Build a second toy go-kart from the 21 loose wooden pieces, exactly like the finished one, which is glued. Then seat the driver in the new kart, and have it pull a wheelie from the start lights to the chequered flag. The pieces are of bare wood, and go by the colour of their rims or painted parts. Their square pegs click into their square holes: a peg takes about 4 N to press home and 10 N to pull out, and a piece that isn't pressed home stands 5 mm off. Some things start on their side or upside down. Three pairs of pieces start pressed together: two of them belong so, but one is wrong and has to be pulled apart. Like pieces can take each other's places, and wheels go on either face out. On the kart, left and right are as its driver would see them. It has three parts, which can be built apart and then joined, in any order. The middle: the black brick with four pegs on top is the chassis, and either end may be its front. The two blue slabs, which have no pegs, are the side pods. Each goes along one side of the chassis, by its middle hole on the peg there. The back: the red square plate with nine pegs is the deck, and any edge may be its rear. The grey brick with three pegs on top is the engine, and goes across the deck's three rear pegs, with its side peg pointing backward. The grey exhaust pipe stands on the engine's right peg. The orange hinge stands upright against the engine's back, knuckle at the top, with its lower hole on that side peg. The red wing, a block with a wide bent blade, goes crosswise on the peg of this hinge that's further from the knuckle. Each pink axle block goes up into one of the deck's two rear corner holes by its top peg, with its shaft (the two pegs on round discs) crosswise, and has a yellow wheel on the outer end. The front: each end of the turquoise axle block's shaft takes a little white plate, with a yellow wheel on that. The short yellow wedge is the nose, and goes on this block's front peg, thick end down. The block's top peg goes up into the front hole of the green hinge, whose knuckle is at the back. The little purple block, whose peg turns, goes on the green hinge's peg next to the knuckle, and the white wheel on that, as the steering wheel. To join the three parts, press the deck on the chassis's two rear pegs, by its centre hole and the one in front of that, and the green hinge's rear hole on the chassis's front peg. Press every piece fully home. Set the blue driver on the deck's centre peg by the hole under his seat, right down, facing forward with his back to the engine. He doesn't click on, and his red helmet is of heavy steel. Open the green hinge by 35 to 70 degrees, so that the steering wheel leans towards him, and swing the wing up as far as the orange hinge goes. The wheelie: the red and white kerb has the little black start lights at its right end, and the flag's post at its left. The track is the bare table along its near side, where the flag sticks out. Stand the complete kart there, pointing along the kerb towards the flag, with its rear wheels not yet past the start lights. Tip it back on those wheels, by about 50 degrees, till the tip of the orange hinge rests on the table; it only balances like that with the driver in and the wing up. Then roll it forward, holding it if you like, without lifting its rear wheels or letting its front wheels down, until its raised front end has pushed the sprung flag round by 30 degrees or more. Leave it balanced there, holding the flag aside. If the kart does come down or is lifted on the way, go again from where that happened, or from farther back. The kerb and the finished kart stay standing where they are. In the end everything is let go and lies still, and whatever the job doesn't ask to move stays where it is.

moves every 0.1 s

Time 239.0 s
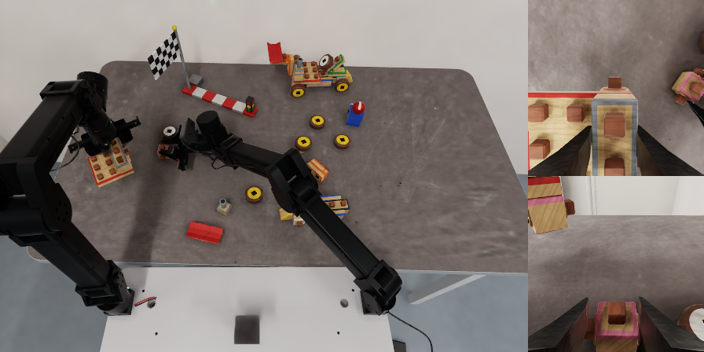C558 R421702399404527505505499600029 L401677380487596523587500550031

R500501502499501499464
R500500502500501499479
R500500502500501500488
R500500502500501500488
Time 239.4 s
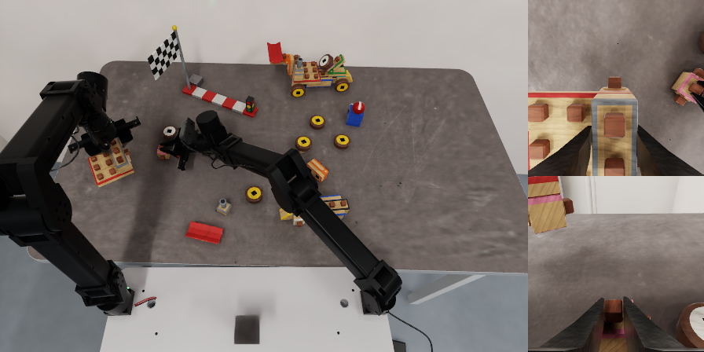C558 R421703399404527505505500600013 L401677380487596523587500550031

R500500501500501500488
R500495501
R500490501
R500482500
R500474500
R500474500
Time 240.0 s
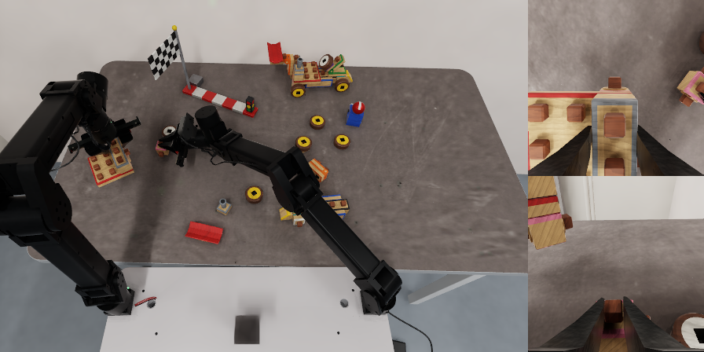C558 R421697400404527506506500600013 L401677380487596523587500550031

R500479499
R500487499
R500492499
R500495499
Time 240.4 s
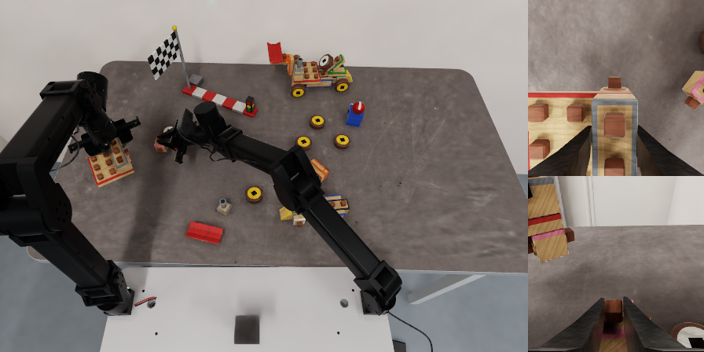C558 R421694400404528506506500600013 L401677380487596523587500550031

R499495499
R499495499
R499495499
R500495500
R500496500
hold
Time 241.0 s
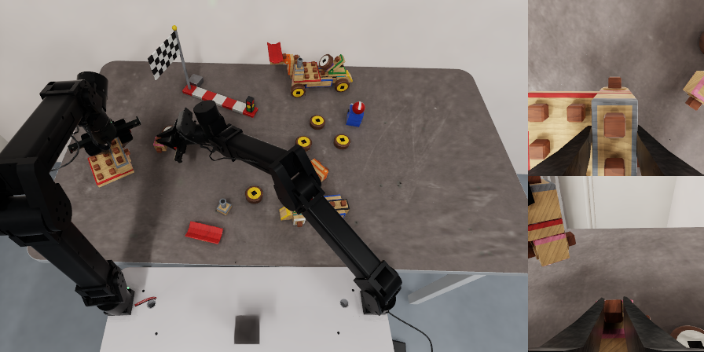C558 R421693400404527506506500600013 L401677380487596523587500550031

hold
hold
R505497497500498499490
R511493494501497499490
R521496487501494499490
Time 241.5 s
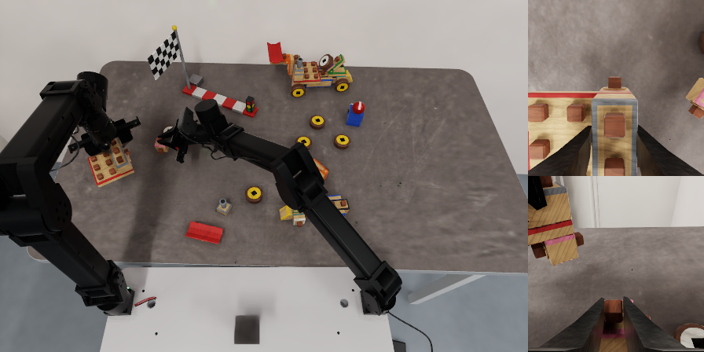C558 R424691397404529503504501600013 L401677380487596523587500550031

R529501484502492499490
R525504486502493499490
R524504484502494500490
R526504479502493501490
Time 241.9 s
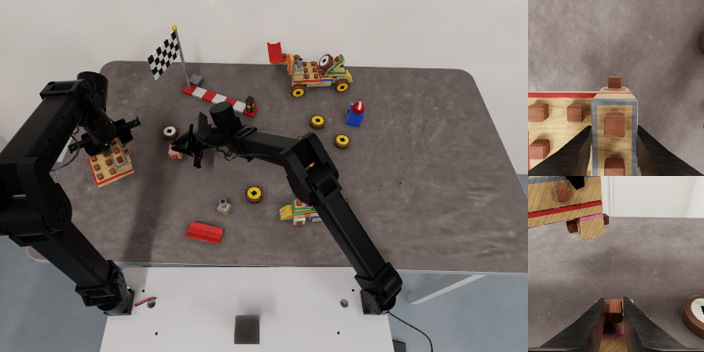C558 R434693391405530496496501600013 L401677380487596523587500550031

R526502478502493501490
R527502478502494501490
R528502477502494501490
R526502476501493502490
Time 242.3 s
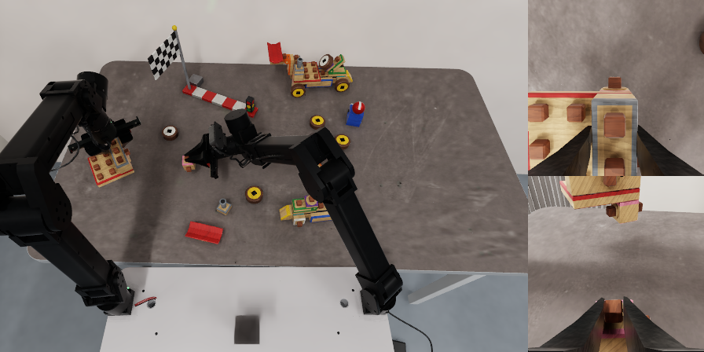C558 R445694382405530489488501599013 L401677380487596523587500550031

R526503476501494502490
R525504476501495502490
R522504477502495502490
R515502485502496502490
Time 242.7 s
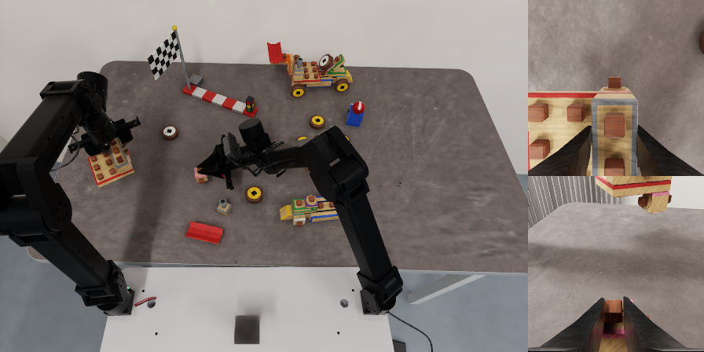C558 R454695375406529484483501599013 L401677380487596523587500550031

R511505489501497502490
R510508490
R509509490501498501490
R508506492
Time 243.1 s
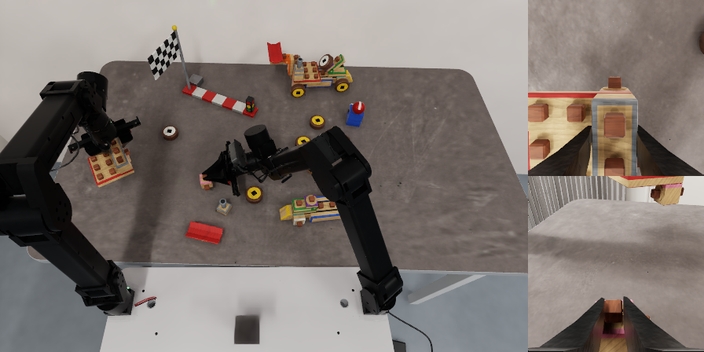C558 R457698371406528482481501598013 L401677380487596523587500550031

R506504494
R504505496
R502507497
R502508498
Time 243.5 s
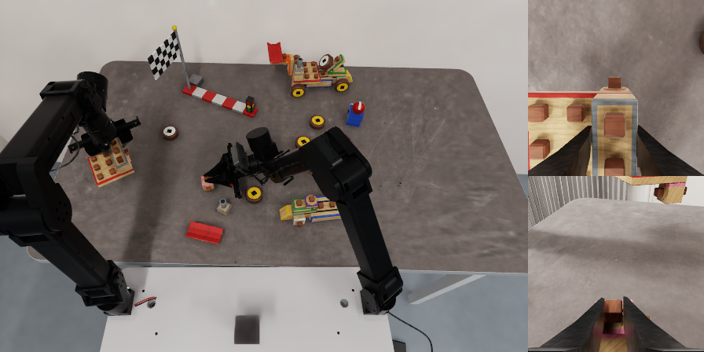C558 R458699370406527482481499598013 L401677380487596523587500550031

R502510498
R502509498
R502506498
R502504498
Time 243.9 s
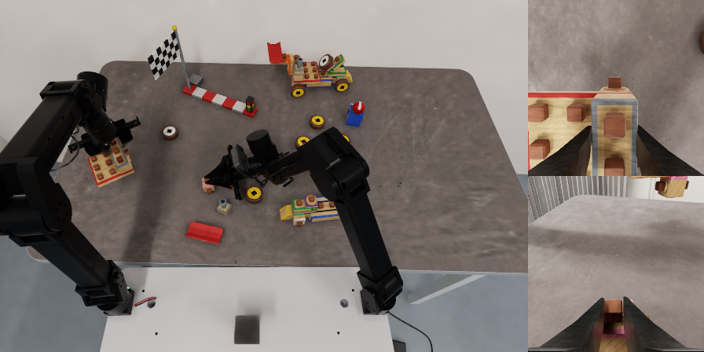C558 R458702370406528482481499598013 L401677380487596523587500550031

R502503498
R502503498
R501502499
hold
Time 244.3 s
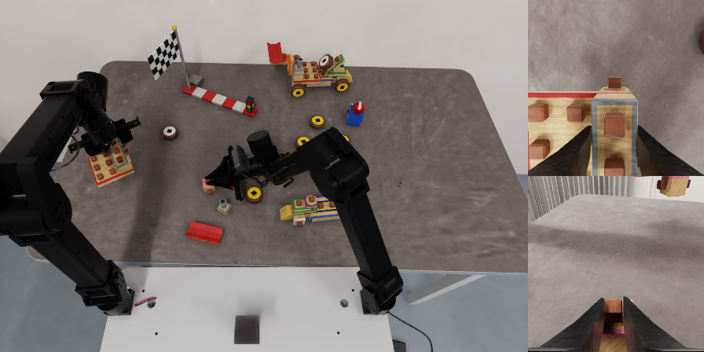C558 R459702369406527481480499598013 L401677380487596523587500550031

hold
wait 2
R500500500500499500514
R500500500500499500513
R500500500499500500509
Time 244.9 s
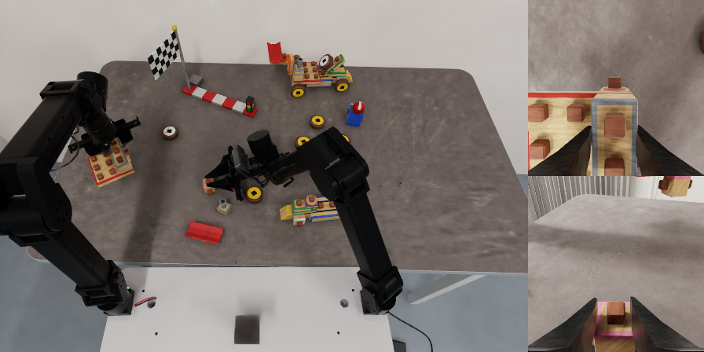C558 R459702369406527480479499598024 L401677380487596523587500550031

hold
hold
hold
R503500501 L510501503500502500490
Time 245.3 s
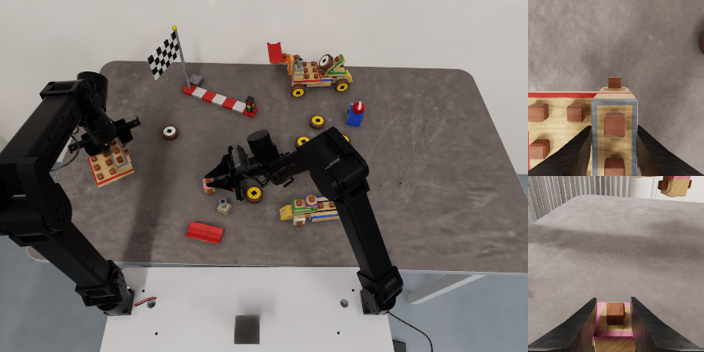C558 R459702369406527480479499598025 L401677381487596523587500550031

R507499502 L519503506500503500490
R510498502 L529505509500505500490
R510496501 L532507509499505500490
R508495501 L526505508500503501490
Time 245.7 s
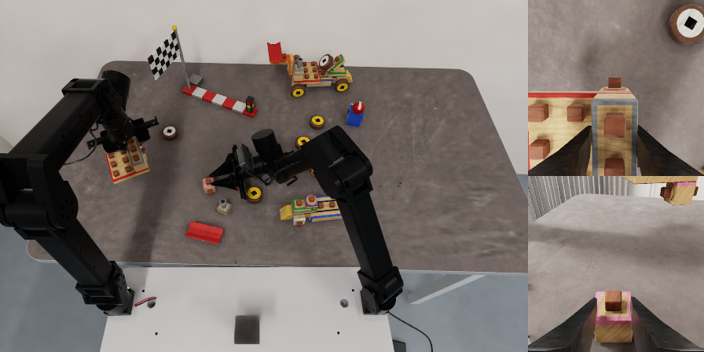C558 R462702371406527481480500598025 L413679383490597523591499542031

R509496501 L527505506500503501490
R511496501501500499500 L529506506500503501490
R511496501 L532507506500504501490
R512497502501499499507 L533507504500504501490
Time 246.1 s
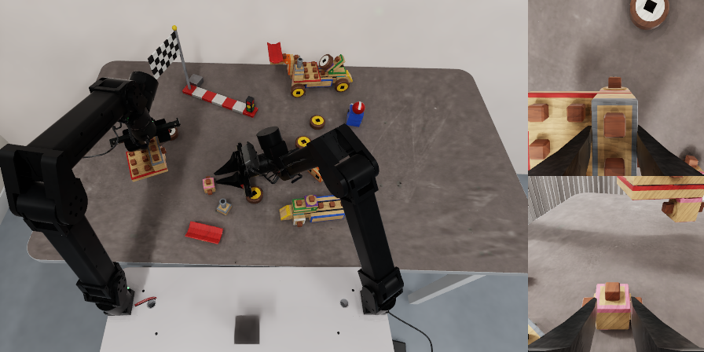C558 R466701371406528481481500598025 L424680385491597524593500537031

R513498502501499499507 L534507502500504501490
R514498502501499498500 L532507502500504501490
R513497502501499498540 L532507500501504501490
R512498502501498498540 L533508498501504501490
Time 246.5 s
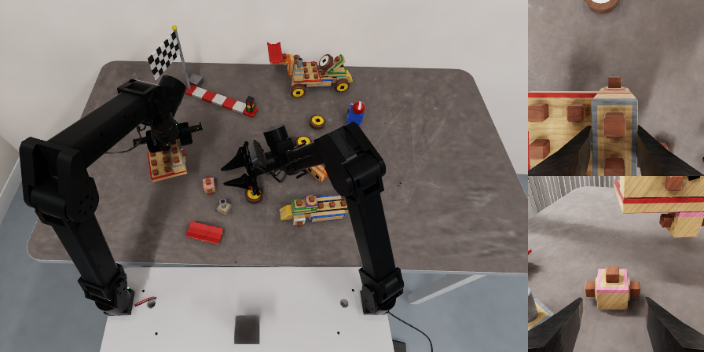C558 R471701373407531481480500598055 L440683385493597524596500529031

R511498502501498498535 L531508498500503501490
R509498501501498498523 L528508497500503501490
R507497500501498499513 L522507497501502501490
R506497500 L517506498501502502490
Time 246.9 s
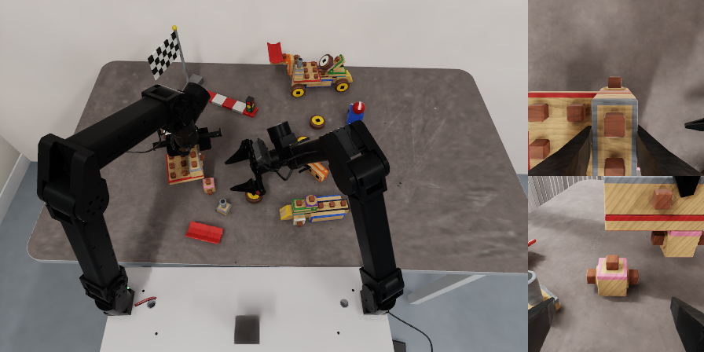C558 R475701374408534480478500598087 L451685384495597525597499523031

R505497500501499499500 L513506499
R504496500 L510505499500500502490
R502496500 L505503500
R502497501 L502505500500500501490
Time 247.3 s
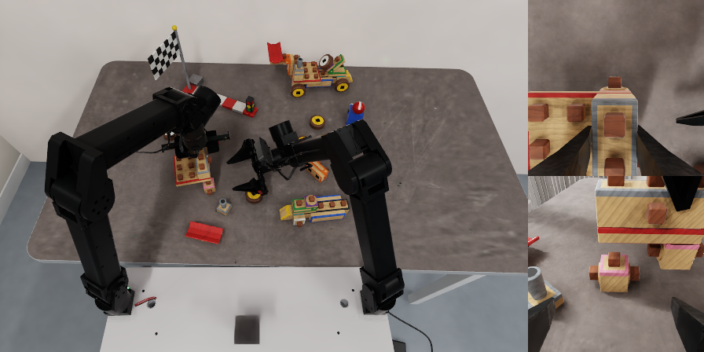C558 R476701373408534479478500597087 L455686383495597525598500521031

R503497501501499500500 L502507500
R503497501 L503508500
R503497500500499499500 L503508499
R503497499 L503508499500500501490
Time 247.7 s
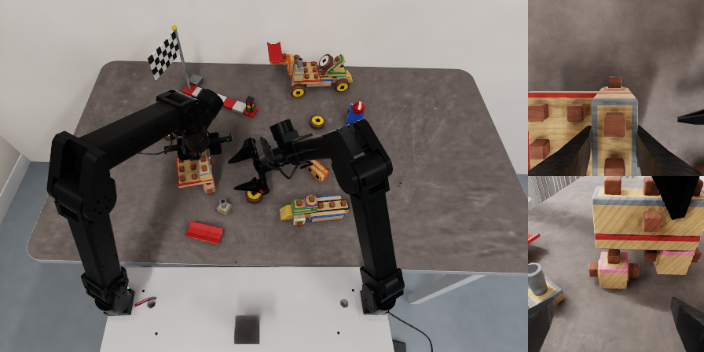C558 R477701374409536479477500597087 L457688383495597525598500520031

R503497499 L502508500
R502497500 L500505501
R500497500 L499503501
R500497500 L498503500
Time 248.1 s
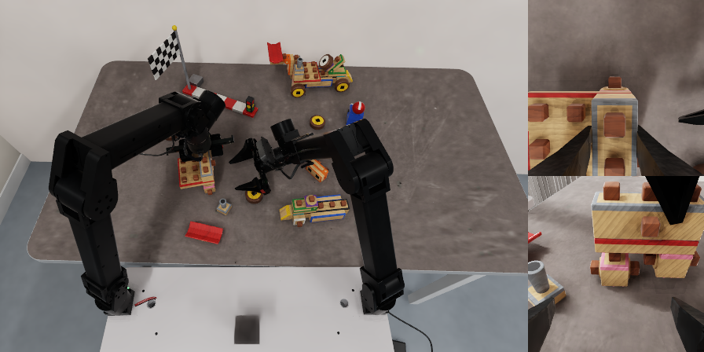C558 R478701374409536478477501597087 L458689383495597525598500520031

R500497500 L498503500
R500497500 L498502501
R500497500 L498502501
R500498500 L498502501
